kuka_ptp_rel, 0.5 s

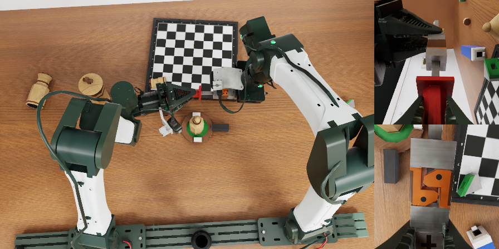R joints 15 107 86 -61 -12 -74, 358 -117 127, 9 23 -97, 100 -2 9, 24. L joints -13 124 43 80 67 96, 362 8 127, 18 -98 0, 10 2 -100, 20. Camera 8 26 895, 33 0 -94, -5 -100 -1

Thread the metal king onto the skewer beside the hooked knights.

R: PTP_REL {A1 0.09, A2 0.02, A3 0.11, A4 -0.18, A5 0.09, A6 0.12}
R: GRIP(64.4)
L: PTP_REL {A1 0.00, A2 0.00, A3 0.00, A4 0.00, A5 -0.12, A6 0.00}
L: GRIP(0.0)
